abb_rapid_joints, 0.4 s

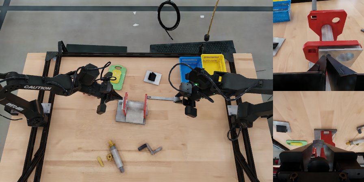R joints -16 65 41 -28 -7 -8, 64 -165 137, 5 61 -79, -100 9 0, 24. L joints 22 81 35 10 23 17, 71 84 129, -9 -84 -53, -99 12 -1, 0. Camera -297 2 1028, 41 1 -91, 1 -100 -1
T_ROB_R: MoveAbsJ [-16.2,65.1,41.2,-28.4,-7.4,-8.3], vmax, fine, tool0;
T_ROB_R: g_MoveTo 23.8;
T_ROB_L: MoveAbsJ [21.7,80.6,35.2,10.2,23.3,16.7], vmax, fine, tool0;
T_ROB_L: g_MoveTo 0.0;

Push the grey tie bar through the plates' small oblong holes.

T_ROB_R: MoveAbsJ [-16.0,65.6,41.2,-27.8,-7.1,-7.8], vmax, fine, tool0;
T_ROB_R: g_MoveTo 0.0;
